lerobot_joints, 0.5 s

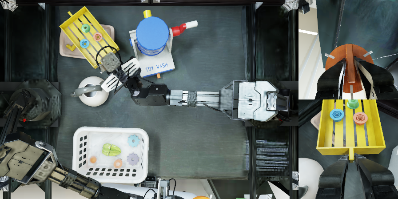R joints -4 38 -17 119 -43 -94, 160 156 106, 62 53 -58, 63 -77 -2, 8. L joints -38 33 -8 133 56 28, -293 -115 316, 2 -96 29, 96 -6 -26, 12. Camera 8 16 870, 1 -1 -100, 0 -100 1
{"right_j1.pos": -3.8, "right_j2.pos": 38.3, "right_j3.pos": -16.9, "right_j4.pos": 119.1, "right_j5.pos": -43.1, "right_j6.pos": -93.7, "right_grip.pos": 13, "left_j1.pos": -37.7, "left_j2.pos": 32.8, "left_j3.pos": -7.7, "left_j4.pos": 132.5, "left_j5.pos": 56.1, "left_j6.pos": 28.1, "left_grip.pos": 20}

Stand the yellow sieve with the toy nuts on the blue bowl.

{"right_j1.pos": -4.0, "right_j2.pos": 39.7, "right_j3.pos": -16.5, "right_j4.pos": 119.0, "right_j5.pos": -42.9, "right_j6.pos": -93.7, "right_grip.pos": 0, "left_j1.pos": -37.7, "left_j2.pos": 32.8, "left_j3.pos": -7.7, "left_j4.pos": 132.5, "left_j5.pos": 56.1, "left_j6.pos": 28.1, "left_grip.pos": 0}
